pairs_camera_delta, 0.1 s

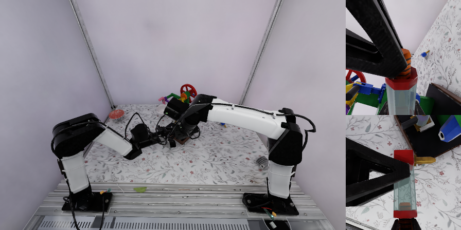R 41 95 603, -13 44 89, 93 -25 26, 12. L 17 87 658, 92 -26 28, 15 92 36, 24. Camera 666, -2 -77 -64

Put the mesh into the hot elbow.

R: position x=+0 y=+0 z=-1 rotation rx=+0.1 ry=-0.1 rz=+0.0 grip=-12 | L: position x=-1 y=+1 z=+0 rotation rx=-0.2 ry=+0.1 rz=+0.0 grip=-24
